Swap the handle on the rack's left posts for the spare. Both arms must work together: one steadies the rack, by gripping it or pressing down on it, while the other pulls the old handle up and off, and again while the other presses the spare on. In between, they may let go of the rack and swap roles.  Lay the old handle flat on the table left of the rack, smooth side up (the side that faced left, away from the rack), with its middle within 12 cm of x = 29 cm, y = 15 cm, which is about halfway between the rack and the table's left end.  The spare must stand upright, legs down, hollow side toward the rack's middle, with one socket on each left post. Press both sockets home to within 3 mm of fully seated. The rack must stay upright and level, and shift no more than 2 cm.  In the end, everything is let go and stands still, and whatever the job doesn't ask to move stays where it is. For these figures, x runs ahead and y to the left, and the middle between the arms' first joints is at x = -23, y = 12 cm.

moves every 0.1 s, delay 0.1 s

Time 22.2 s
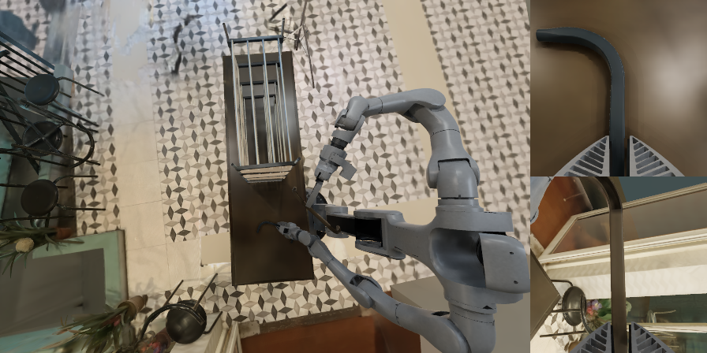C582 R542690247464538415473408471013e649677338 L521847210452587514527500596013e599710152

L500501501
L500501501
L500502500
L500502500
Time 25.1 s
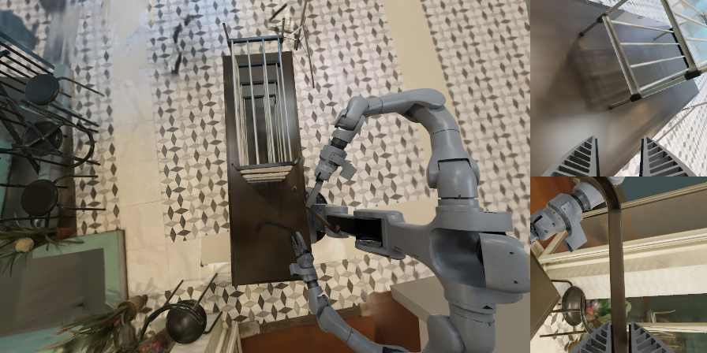C582 R542690247464538415472408471013e649677338 L544778204480549585534422553036e617682098

L506439500520502488500
L505435506519501485500e497498500
L503434510518500484500e498500501
L508434514518501483500
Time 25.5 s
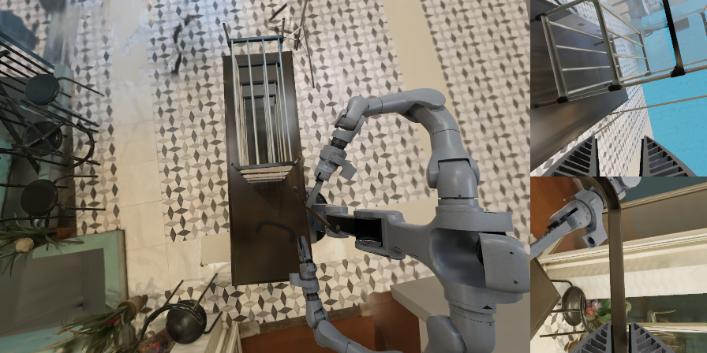C582 R542690247464538415472408471013e649677338 L547751206489525596520406526036e616679097

L507435513517501482500
L503432513517500483505
L504435513517501483505
L505441513515501485500
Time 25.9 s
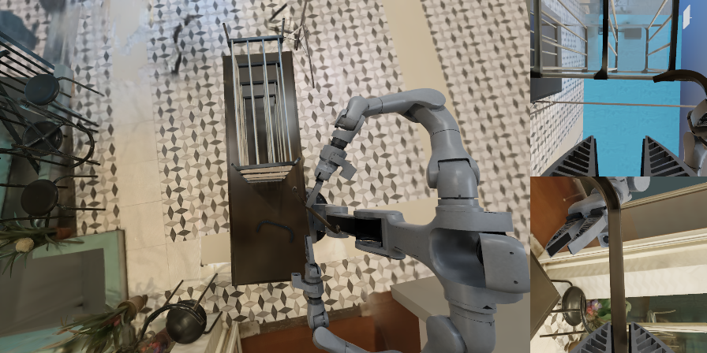C582 R542690247464538415472408471013e649677338 L549723212493499600495400499039e615678097

L505447512514501486500
L506458509511501489500
L505466507509501491500
L502476505506500494500
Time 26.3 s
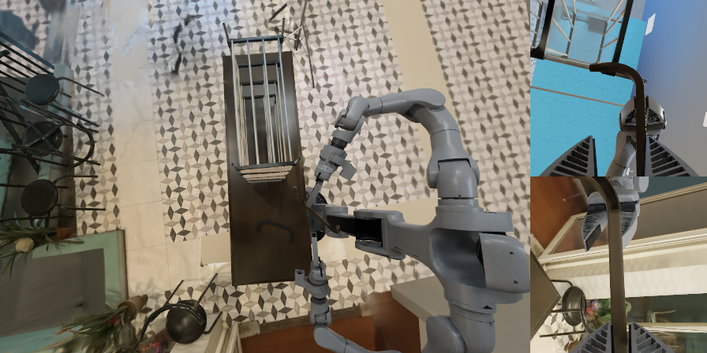C582 R542690247464538415472408471013e649677338 L551702217492480598477405479040e614678097

L501485504503500496500
L499494502e497493498
Le497494498
L497499499
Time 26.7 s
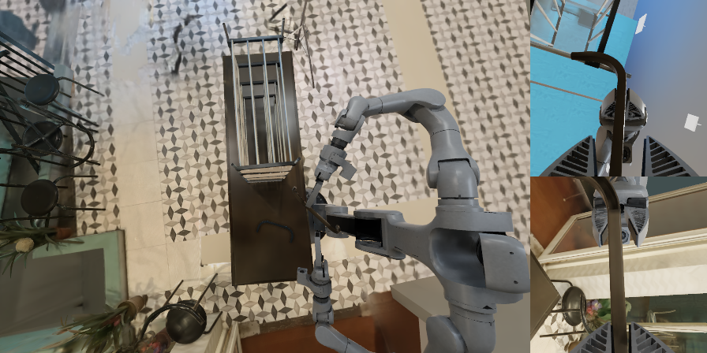C582 R542690247464538415472408471013e649677338 L552696218491476597472408474040e614677096

L498500500
L498501500
L498501500
hold
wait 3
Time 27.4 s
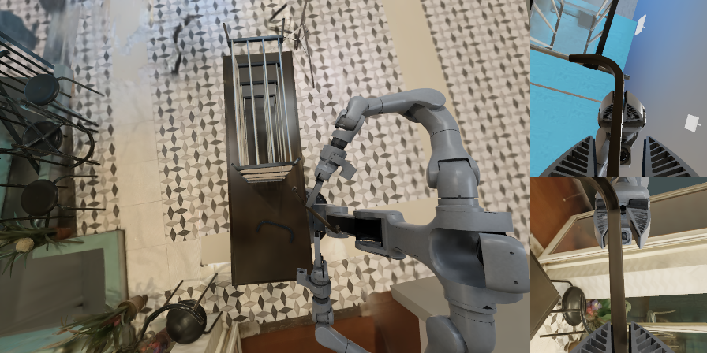C582 R542690247464538415472408471013e649677338 L552696218491476597472407474040e613676096

L499499513
L498496525
L497491537501499501500
L497489544
L498488540500500501492
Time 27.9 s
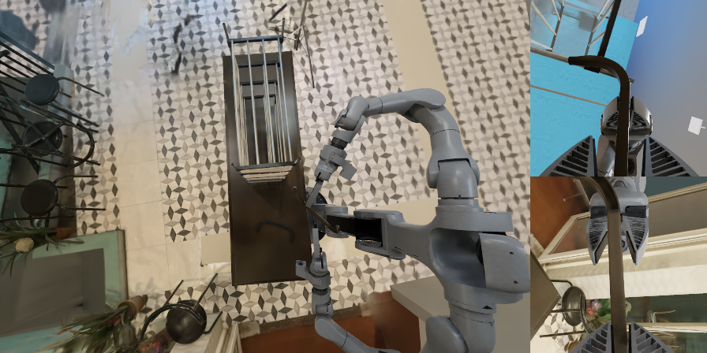C582 R542690247464538415472408471013e649677338 L550695229490477597473407475040e611679099

L497488533500500501492
L498490523501500501493
L499493516
L499496508501500500469
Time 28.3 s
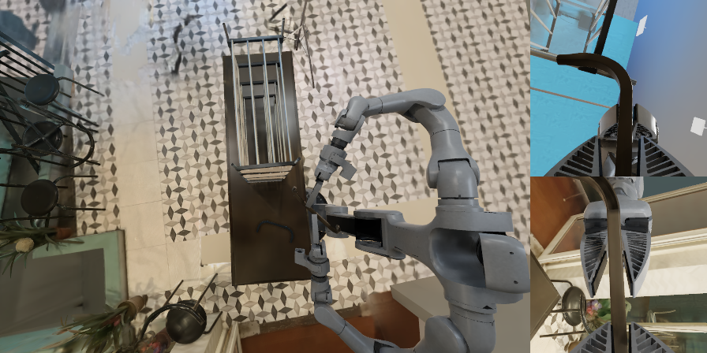C582 R542690247464538415472408471013e649677338 L549692241490477597474407475030e608683102

L500497503500500499470
L501501501499500500486
L502501501500501500487
L502501501500501500487
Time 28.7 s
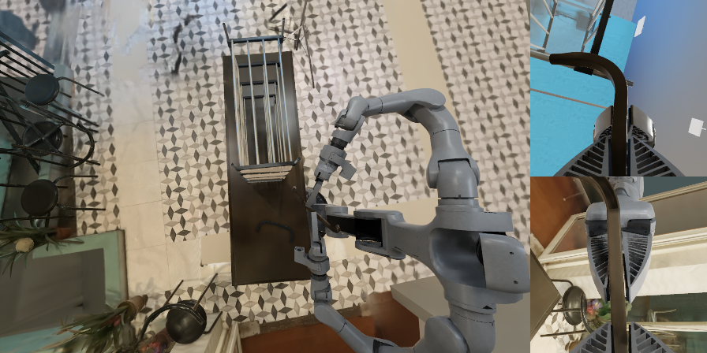C582 R542690247463538415472408471013e649677338 L548691242490476597474407474014e608684103

L502501501
L502501501
L502501501
L503501500
L503501500
L502501501
L502501501
L502501500
R501500499500500500526 L502501500
R501500499500500500526 L502501500
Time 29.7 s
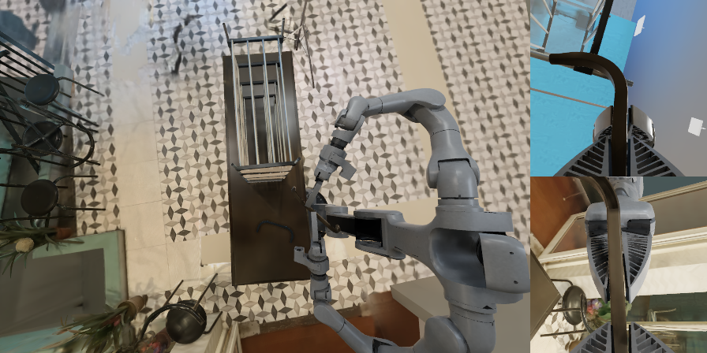C582 R542690247463538415472408471014e649677338 L548691242490476597474407474014e608684103

R501500500500500500521 L502501500
R500500501500500500505
hold
hold
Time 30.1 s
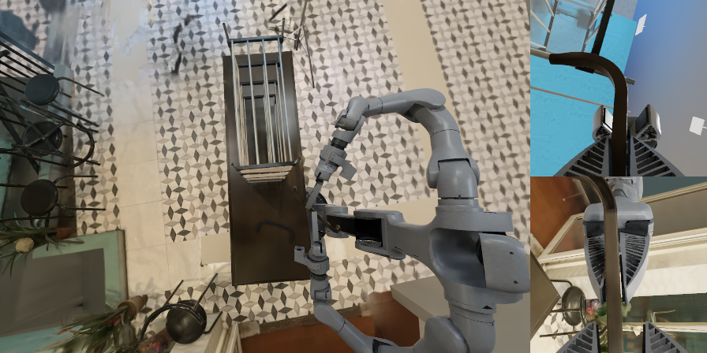C582 R542689247463538415472408471037e649677338 L549691242491476597474407475014e608684103

hold
R505498512
R510495524
R511497530493505495500
R509500531486509491500
